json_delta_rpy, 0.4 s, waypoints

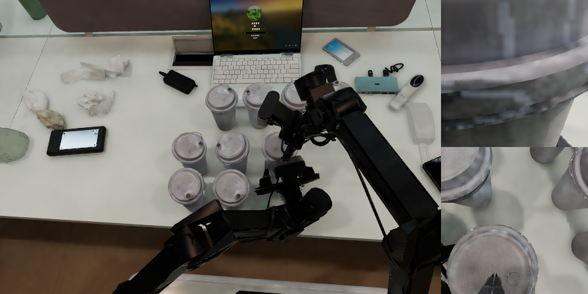R 398 -53 180, 19 46 -87, 92 -38 0, 0. L 391 -49 58, 95 29 -15, 29 -96 -2, 67. Camera -14 -17 930, 45 14 -88, 8 -99 -11

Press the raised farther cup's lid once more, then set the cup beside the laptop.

{"right": {"position": {"x": -5.4, "y": -8.4, "z": 12.0}, "rotation": {"roll": 0.4, "pitch": 0.4, "yaw": -0.4}}, "left": {"position": {"x": 0.2, "y": -0.7, "z": -0.1}, "rotation": {"roll": -0.1, "pitch": -0.1, "yaw": -0.4}, "grip": 0.57}}
